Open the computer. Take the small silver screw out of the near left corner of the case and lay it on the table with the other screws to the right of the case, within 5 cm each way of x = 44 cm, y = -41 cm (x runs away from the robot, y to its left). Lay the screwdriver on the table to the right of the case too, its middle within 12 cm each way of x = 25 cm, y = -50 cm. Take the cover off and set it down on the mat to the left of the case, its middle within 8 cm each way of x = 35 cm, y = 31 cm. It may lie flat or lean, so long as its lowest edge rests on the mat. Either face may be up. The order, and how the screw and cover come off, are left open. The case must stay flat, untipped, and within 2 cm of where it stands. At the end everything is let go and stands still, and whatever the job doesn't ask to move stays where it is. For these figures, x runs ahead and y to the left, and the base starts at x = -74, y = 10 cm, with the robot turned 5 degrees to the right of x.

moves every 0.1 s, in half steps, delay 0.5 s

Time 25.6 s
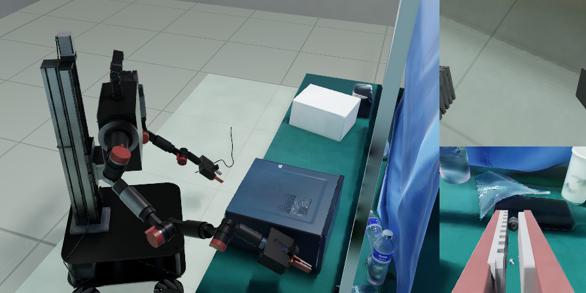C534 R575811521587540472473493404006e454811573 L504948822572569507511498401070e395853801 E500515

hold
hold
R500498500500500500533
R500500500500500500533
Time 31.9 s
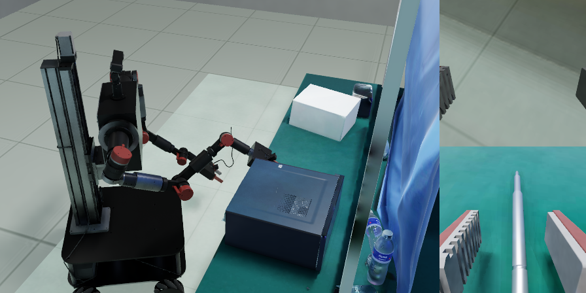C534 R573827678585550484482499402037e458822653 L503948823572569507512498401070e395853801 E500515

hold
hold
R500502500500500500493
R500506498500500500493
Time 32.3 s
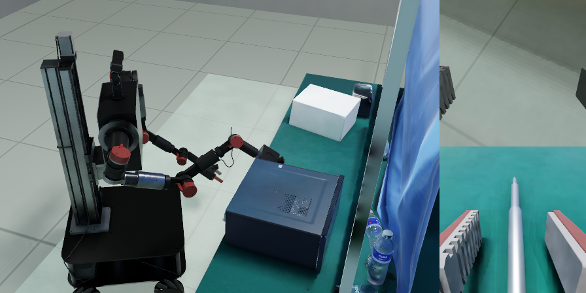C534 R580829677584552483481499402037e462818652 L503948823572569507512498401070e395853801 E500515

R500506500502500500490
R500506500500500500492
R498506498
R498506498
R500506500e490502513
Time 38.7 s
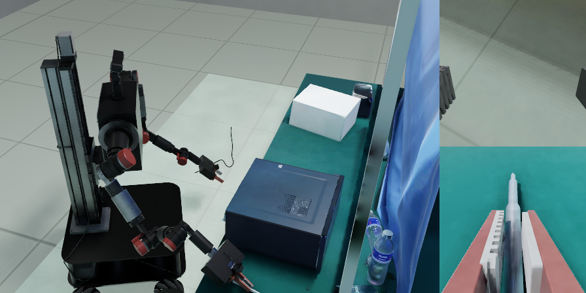C534 R527830519573552456448500414010e437839590 L504948822572569507511498401070e395853801 E500515

R500506500
R500506500
R500506500
R500506500
R500504500
R500502500500500500527
R500500500500500500527
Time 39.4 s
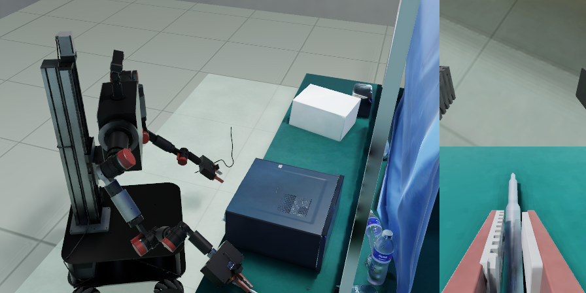C534 R526830519573552455448499414010e437839590 L504948822573569507511498401070e395853801 E500515

R500500500500500500520
R500500500500500500508
hold
hold
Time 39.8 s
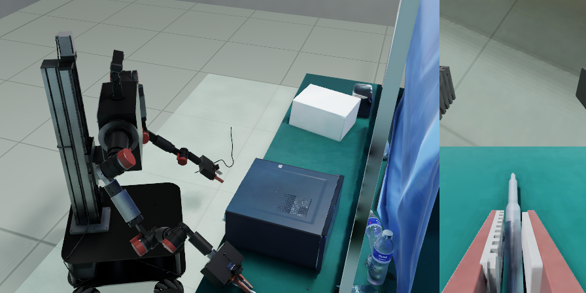C534 R527831519573552455448499414013e436839590 L504948822573569507511498401070e395853801 E500515

hold
hold
hold
hold
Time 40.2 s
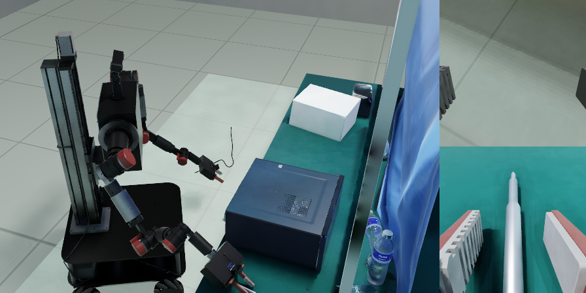C534 R527831519573552455448499414036e436839590 L504948822573569507511498401070e395853801 E500515

hold
R504474502492496497500e499498494
R512404520477486491500e499488476
R518326551455472487500e498476451
R516274599435460484500e496464433
R502270653419450488500e491456422
R483304705406442495500e484446417
R463370739401440502500e478440417
R445450739402444510500e473440422
R434522714405450519500e468440430
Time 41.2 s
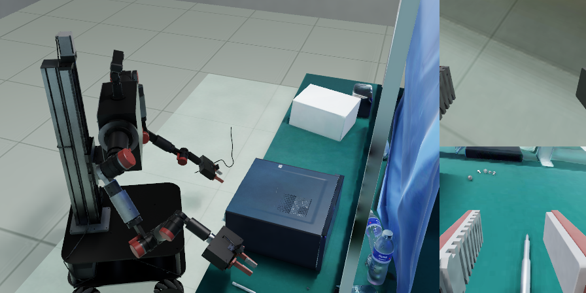C534 R529805528583536457462481410036e435836583 L504948822573569507511498401070e395853801 E500515

R432566665419458522500e470448444
R440576610437468519500e475460461
R461552556464482512500e481478478
R486522518487494505500e495488491
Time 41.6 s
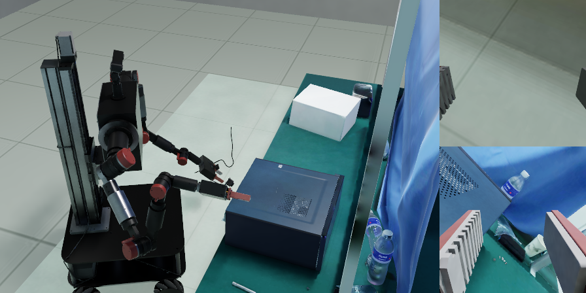C534 R524770573598511483498423436036e432825567 L504948822572569507511498401070e395853801 E500515

R498502504
hold
hold
hold
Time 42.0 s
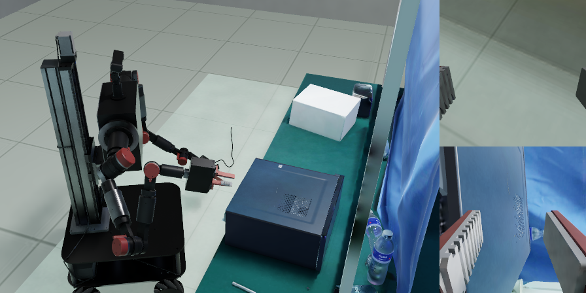C534 R512782604598521503521403488036e426816556 L504948822572569507511498401070e395853801 E500515

R508522517494496503500e501510506
R518560554483486504500e494530515
R515568562483482504500e486536518
R504536533494490503500e489518509
R501506506
hold
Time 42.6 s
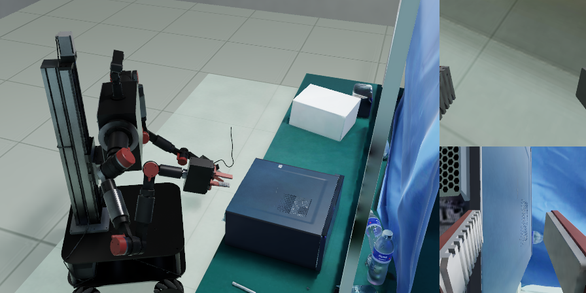C534 R511784606597523503523403492036e425815555 L504948822572569507511498401070e395853801 E500515

hold
hold
R504500498500500500494
R510500497500500500494
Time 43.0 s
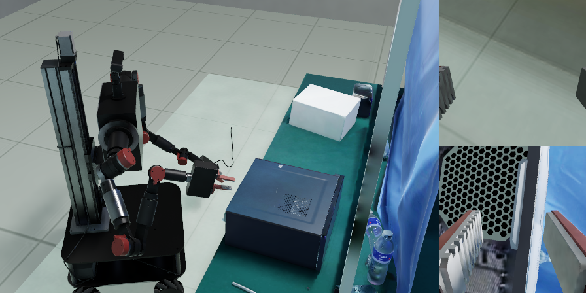C534 R513794615596526510526403503036e424820558 L504948822572569507511498401070e395853801 E500515

R511500495
R508500497
R508500497
R508500497
R508500497
R508500497
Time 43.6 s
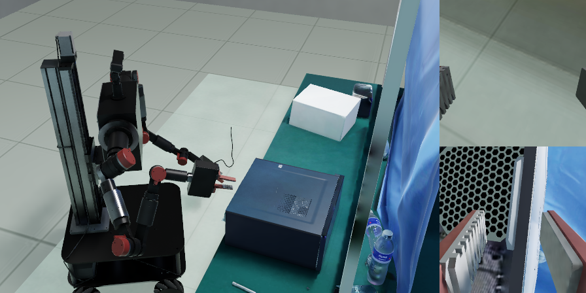C534 R514793614596525510525403503031e424820558 L504948822572569507511498401070e395853801 E500515

R506500497
R506500497
R506500499
R506498499
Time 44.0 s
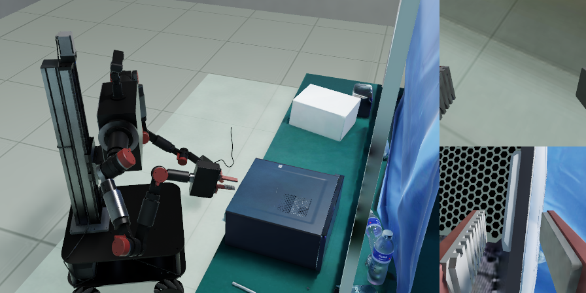C534 R516793614596525510525403503031e424820558 L504948822572569507511498401070e395853801 E500515

R508498497
R504500497
R504500498
R506500497
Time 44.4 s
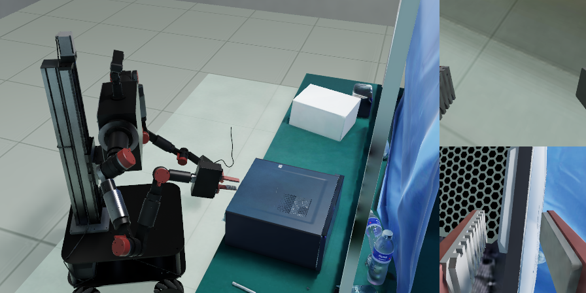C534 R517793613596525510525403503031e424820558 L504948822572569507511498401070e395853801 E500515

R504500498
R502500500500500500469
R500500500500500500469
R500500500498500500479
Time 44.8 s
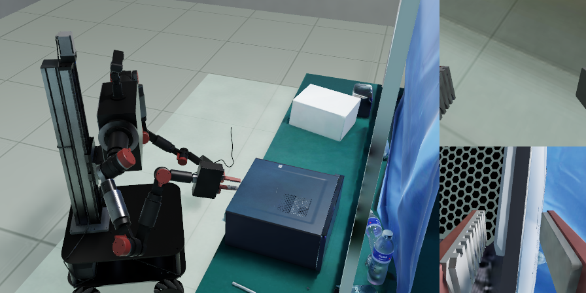C534 R519793613596525510525403503031e424820558 L504948822572569507511498401070e395853801 E500515

R500500498498500500483
R500498498500500500483
R500498500500498500483
hold
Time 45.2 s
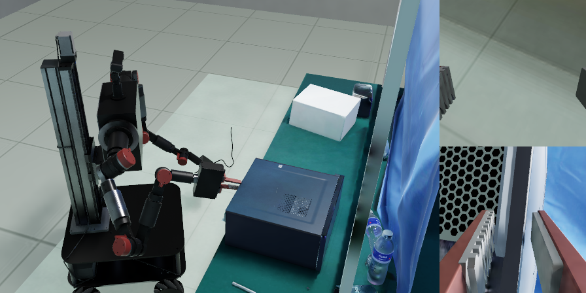C534 R519793613596525510525403503019e424820558 L504948822572569507511498401070e395853801 E500515

hold
hold
hold
R498500502
R494500503
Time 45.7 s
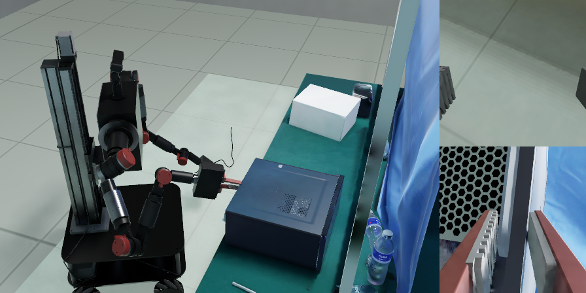C534 R519793613596526510525403502017e424820558 L505948822573569507511498401070e395853801 E500515

R496500502
R496500502
R492500503
R494500503
R493500505
R491500505
R493500505
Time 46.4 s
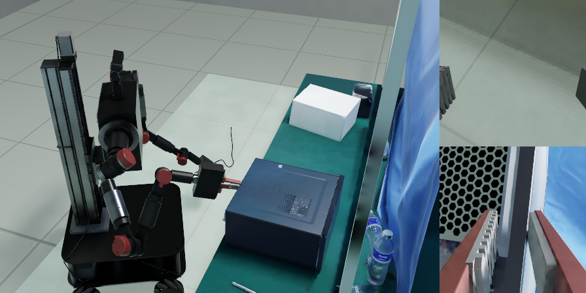C534 R519793613596526510526403503017e424820558 L504948822572569507511498401070e395853801 E500515

R498500504
hold
hold
hold
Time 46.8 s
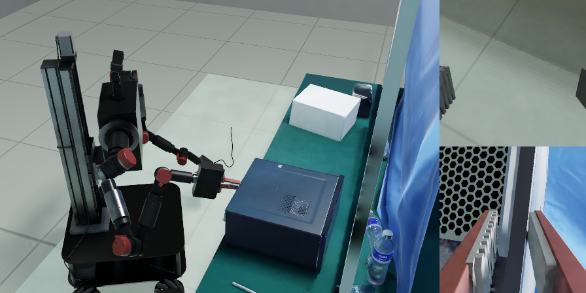C534 R518793613596526510525403503017e424820558 L504948822572569507512498401070e395853801 E500515

R476496513e506498501
R432496530e512496501
R426502527e510494501
R467502510e502498500
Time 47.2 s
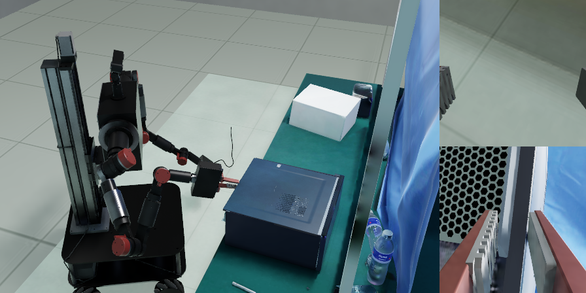C534 R517793614596525511525403503017e424820558 L504948822572569507512498401070e395853801 E500515

R496500501
hold
hold
hold
R498500500500502500524
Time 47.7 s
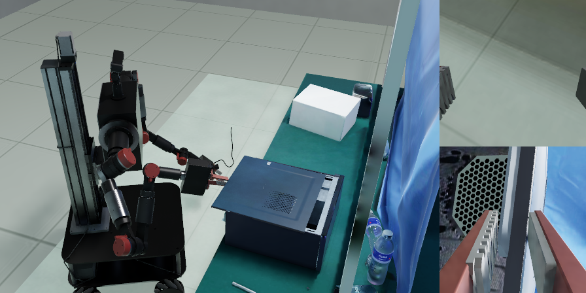C534 R507793618596525511525403503017e426819558 L504948822572569507512498401070e395853801 E500515

R500500500500502500524
R500498500502500500518
R500500500500500500506
hold
hold
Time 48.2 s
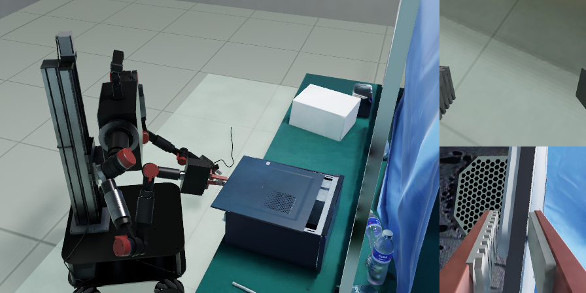C534 R506793618596526511525403503020e426819558 L504948822572569507512498401070e395853801 E500515

hold
R503498488501502490500
R507498479502506482500
R506504481500506486500
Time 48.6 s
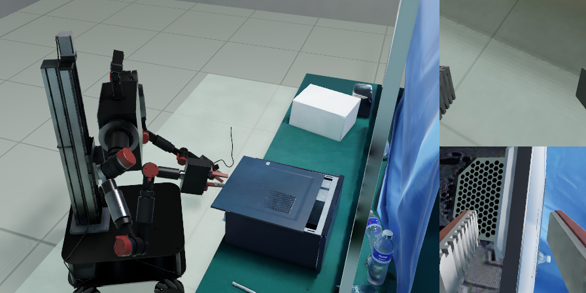C534 R506793619596525511525403503040e426819558 L504948822572569507512498401070e395853801 E500515

R506504483500506486500
R504502482500506486500
R504502484499504488500
R504502486499504490500
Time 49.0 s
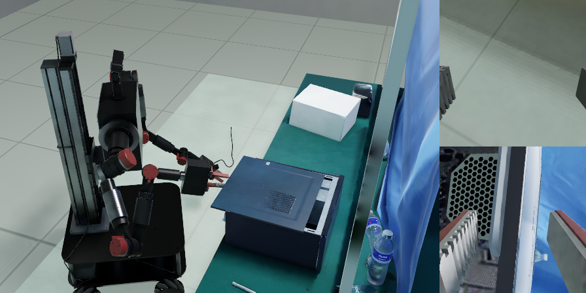C534 R507793617598520510520402502040e421819557 L504948822572569507512498401070e395853801 E500515

R504502486499504490500
R505500489501502490500
R503502488499502492500e468518514
R503502490499504492500e473524519
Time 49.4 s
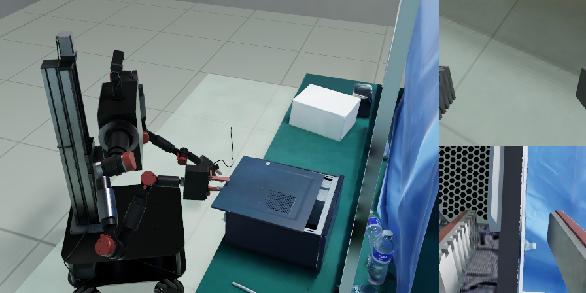C534 R508793613599509505509400501040e407820554 L504948822572569507512498401070e395853801 E500515

R503502492501504494500
R503500492501502494500
R503500494
R501500494500502496500
